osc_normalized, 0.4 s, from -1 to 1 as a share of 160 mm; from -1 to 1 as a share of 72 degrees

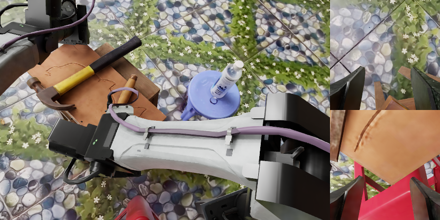R 182 -40 2, 18 -7 -98, -29 -96 1, 55. L 604 -27 0, 70 -40 -59, -42 -90 11, 53. Camera 96 -40 589, 31 -25 -92, -31 -94 15

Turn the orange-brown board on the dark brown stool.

[0.147, -0.120, 0.007, -0.044, -0.022, 0.032, 0.13, -0.070, 0.056, 0.017, 0.019, 0.081, 0.032, 0.17]
